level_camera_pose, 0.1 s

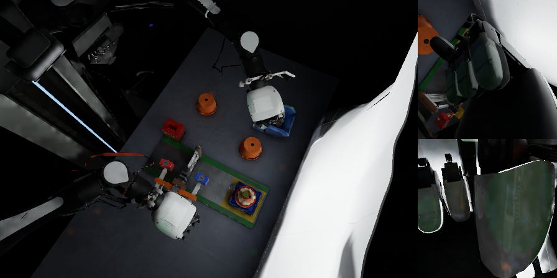R -78 729 65, 34 88 32, -74 4 67, 31, tips 34 100 73, 35 44 78, 22 75 8, 38 73 -4, 53 71 -16. L 177 709 357, -5 100 -1, 22 0 -97, 29, tips 27 -101 79, 26 -45 81, 19 -74 16, 35 -73 4, 52 -73 -8. Camera 850, 0 93 37, 100 0 0
R481682266534588532426504567031t500500500i500500500m500500500r500500500l500500500 L544677339495600499522500403029t500500500i500500500m500500500r500500500l500500500

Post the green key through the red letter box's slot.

R480682266526588539412504547038i500501500 L544677339495600499522500403034
